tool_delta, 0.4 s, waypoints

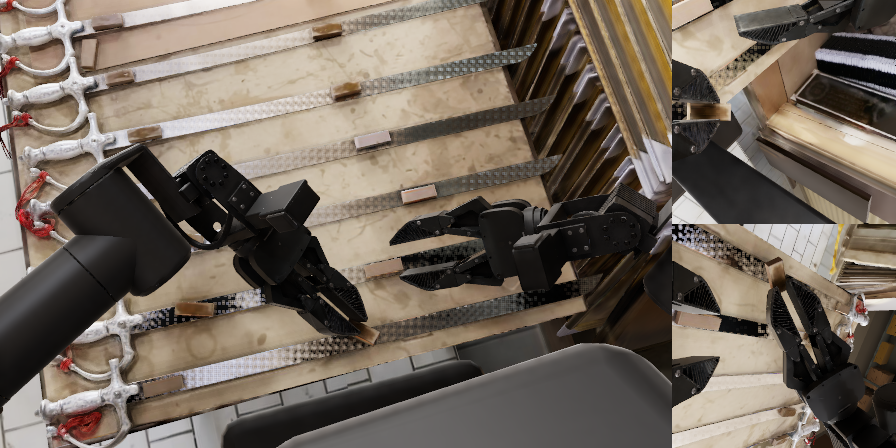R 83 737 152, -83 56 -6, -30 -35 89, 40. L 18 740 69, 68 47 -56, -47 -30 -83, 17. Camera 802, 0 97 25, 100 0 0

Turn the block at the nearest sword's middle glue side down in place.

R512513478484512464501 L513486454503531457485
